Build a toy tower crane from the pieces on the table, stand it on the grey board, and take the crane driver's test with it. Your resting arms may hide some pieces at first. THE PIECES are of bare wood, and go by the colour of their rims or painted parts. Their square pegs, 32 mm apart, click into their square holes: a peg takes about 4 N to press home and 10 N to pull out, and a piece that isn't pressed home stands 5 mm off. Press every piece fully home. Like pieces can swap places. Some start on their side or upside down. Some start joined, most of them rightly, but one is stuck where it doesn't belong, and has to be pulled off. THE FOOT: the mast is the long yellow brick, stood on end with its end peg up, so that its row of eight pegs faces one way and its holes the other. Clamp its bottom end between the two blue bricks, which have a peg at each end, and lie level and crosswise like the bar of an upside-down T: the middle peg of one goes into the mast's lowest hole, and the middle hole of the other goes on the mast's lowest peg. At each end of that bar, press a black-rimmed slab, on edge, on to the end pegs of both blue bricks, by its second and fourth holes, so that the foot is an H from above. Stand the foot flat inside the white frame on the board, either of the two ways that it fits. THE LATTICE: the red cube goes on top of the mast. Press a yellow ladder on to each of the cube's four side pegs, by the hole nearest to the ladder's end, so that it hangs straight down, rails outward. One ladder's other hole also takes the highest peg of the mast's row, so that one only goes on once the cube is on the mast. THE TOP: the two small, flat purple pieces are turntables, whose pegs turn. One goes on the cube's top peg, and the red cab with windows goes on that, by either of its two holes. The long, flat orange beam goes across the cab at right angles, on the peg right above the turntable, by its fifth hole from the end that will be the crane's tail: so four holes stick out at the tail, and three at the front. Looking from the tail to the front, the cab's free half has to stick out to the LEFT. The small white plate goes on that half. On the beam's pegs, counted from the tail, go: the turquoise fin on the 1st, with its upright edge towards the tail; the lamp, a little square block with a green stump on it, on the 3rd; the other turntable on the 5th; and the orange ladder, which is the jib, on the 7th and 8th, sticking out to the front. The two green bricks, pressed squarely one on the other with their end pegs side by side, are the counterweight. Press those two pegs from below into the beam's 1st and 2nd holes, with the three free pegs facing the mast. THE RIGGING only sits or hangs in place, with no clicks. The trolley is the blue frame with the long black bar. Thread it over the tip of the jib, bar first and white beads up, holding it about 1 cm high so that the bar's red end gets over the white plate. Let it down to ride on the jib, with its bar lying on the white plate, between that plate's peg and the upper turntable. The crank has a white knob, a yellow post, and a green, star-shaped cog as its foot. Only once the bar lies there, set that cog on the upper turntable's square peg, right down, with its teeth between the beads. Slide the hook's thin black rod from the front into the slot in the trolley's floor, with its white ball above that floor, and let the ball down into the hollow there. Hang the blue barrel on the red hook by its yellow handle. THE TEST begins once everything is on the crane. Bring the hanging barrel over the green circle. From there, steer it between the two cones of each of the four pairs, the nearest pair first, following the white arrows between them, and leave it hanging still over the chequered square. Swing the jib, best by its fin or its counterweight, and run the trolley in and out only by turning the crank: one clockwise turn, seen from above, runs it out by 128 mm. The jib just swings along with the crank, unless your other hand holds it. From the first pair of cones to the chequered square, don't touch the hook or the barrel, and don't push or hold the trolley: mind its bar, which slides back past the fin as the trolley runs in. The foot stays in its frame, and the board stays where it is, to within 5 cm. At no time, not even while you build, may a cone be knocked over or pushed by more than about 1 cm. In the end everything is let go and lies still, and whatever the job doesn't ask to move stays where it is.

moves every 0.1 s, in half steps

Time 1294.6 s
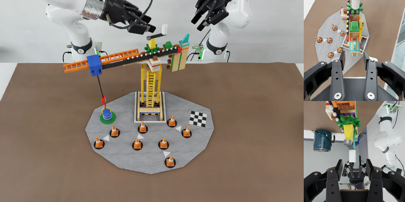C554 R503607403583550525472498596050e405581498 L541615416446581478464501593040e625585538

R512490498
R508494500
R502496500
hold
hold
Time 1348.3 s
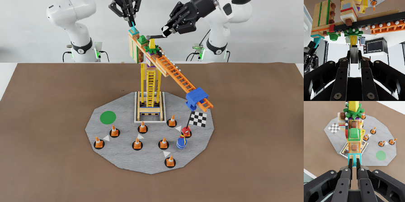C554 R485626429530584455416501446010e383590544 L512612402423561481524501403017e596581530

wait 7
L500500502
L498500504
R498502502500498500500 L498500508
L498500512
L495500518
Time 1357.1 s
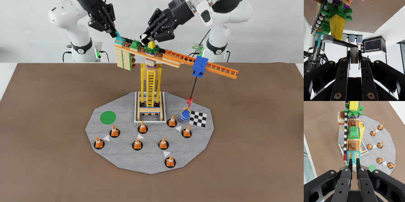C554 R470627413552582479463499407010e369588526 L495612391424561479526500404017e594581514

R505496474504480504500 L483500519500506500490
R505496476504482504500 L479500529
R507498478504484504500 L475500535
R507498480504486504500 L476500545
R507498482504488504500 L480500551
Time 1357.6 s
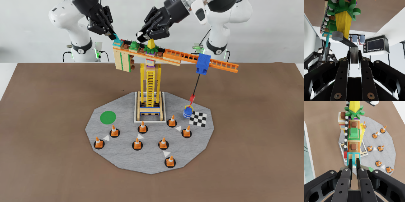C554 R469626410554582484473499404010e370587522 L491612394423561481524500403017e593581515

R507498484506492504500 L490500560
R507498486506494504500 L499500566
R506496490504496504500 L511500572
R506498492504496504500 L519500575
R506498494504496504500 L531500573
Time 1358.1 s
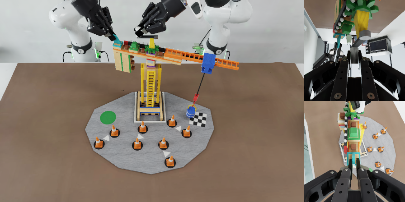C554 R469626409555583485475499403010e370586520 L490613402424563481523498403017e593581521

R506498494504498504500 L541500570
R506498494 L550500564
R504500494 L556500558
R502502496 L558502548
L556502540
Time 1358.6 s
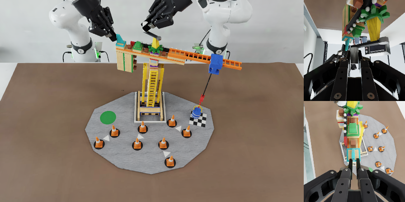C554 R470626408553584487476500403010e372586518 L496612408425563480525499403017e595581530

L553504534
R498498504 L547506530
R498498504 L539508526502504504490
R498498504 L535508525502504504490
R498498504 L531510523502504504490
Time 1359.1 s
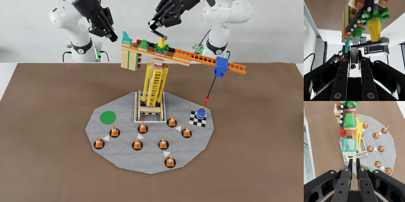C554 R470626408553584487476500403010e372585518 L502611408425563479526499403017e596582533

R498498504 L527510523502504504490
R498498504 L523512523
R498498504 L519512525502504504490
R498498504 L517512527502506504490
R498498504 L517512527502506504490
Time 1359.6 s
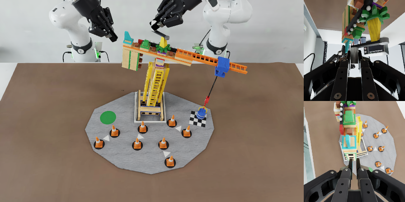C554 R470626408553584487476500403010e372585518 L503611408425562479526499403017e596582533

R498498504 L517512527502506504490
R498498504 L517512527
R498498504 L515512527
L515512527
L515512527
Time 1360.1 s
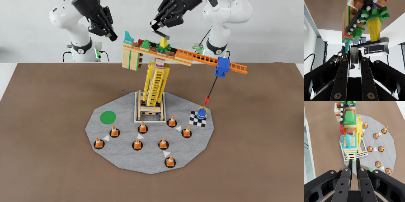C554 R470626408553584487476500403010e372586518 L503611408425562480526499403017e596582533

L515512527
R500504502 L515512527
R500504502 L515512527
R500504502 L515512527
R500504502 L515512527
L515512527
L515512523
L511512520
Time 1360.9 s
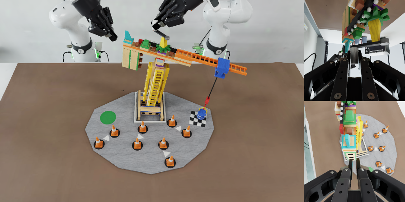C554 R470626408553584487476501403010e372586518 L504611409424562480525499403017e596582533

L509512520
L509512520
L509512518
L509512518
L509512518
L509512518
L509512518
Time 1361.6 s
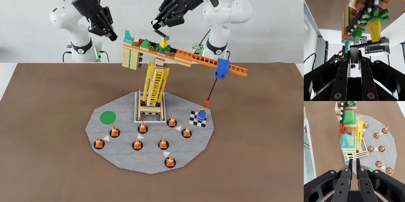C554 R470626409553584487476501403010e372586518 L504611409424562480525499403017e596582534

R502500498500500500532 L507512516
R502500498500500500532 L505510514
R502500498500500500531 L506508512
R502500498500500500519 L504508510
R502500498500500500507 L500506508
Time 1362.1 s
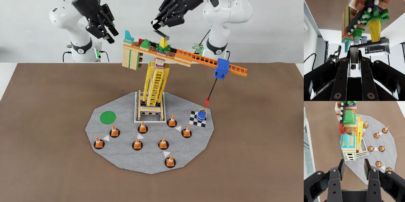C554 R470626409553584487476501403042e372586518 L504611409424562480525499403017e596582534

L498506504
L494504502
L490504500
L486504499
L482504499
L476506499
L474506497
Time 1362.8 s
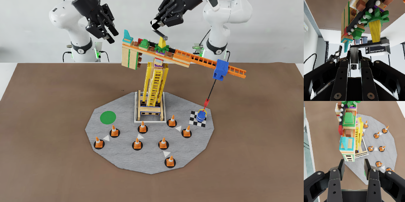C554 R470626408553584487476501403042e372586518 L503611410424562481524499403017e596582533

L470506493
L468506491
L468504487
L469504485
L471502483
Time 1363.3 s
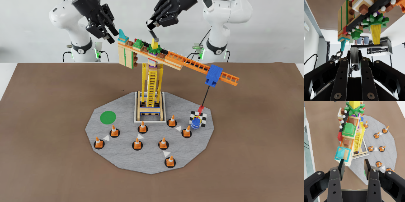C554 R470626409553584487476501403042e372586518 L499612410424562482523499403017e596582532

L471502485
L471502485
L470502487
L472502489
L474504491
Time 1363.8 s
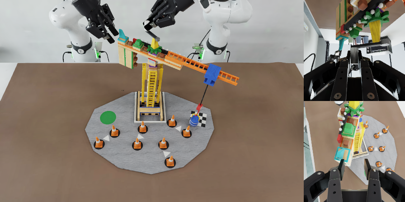C554 R470626409553584487476501403042e372586518 L496612409424562481523499403017e595582531

L476504493
L480502491
L482502489
L484502489
L484502489
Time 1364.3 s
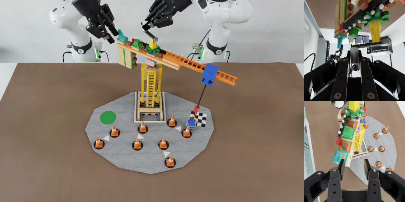C554 R470626408553584487476501403042e372586518 L495612409424562481523499403017e595581530

L484502491
L486502491
L486502493
L490502496
L494502498
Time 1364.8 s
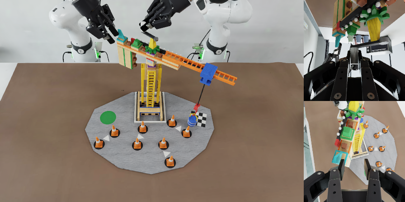C554 R470626408553584487476501403042e372586518 L493612408423561481524500403017e595581528

hold
L500502504
L502502506
L502502504
L502502504
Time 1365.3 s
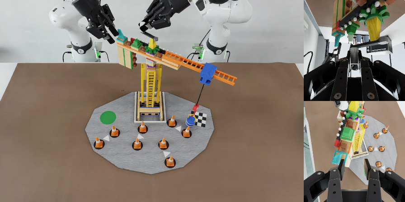C554 R470626408553584487476501403042e372586518 L493612408423561482524501403017e595581527

L502502504
L502502504
L502502504
L502502504
R498496500 L502502504
R494494502 L502502504
R488484504 L502502504
R482476507 L504502504
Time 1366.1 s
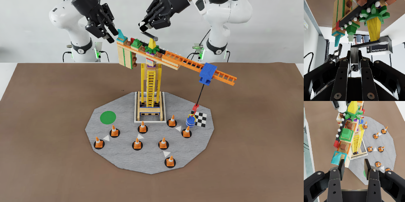C554 R470625408554583487476500403042e372586518 L493612408423561482523501403017e595581527

R477472515502502502500 L504502504
R475470521502504502500 L504502504
R481476535500516502500 L504502504
R488480550500526504500 L504502502
R494488562498534506500 L504502502
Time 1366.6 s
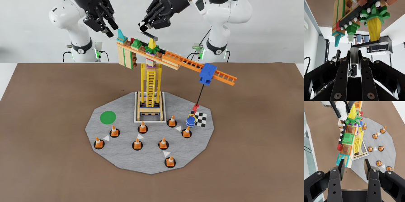C554 R471619410553583485468503405042e372586520 L493612408423561482524501403017e595581527

R495498568496538506500 L504502502
R494514554494532506500 L504502502
R491526538492524504500 L504502502
R487536518492514504500 L504502502
R488540506494508504500 L504502502
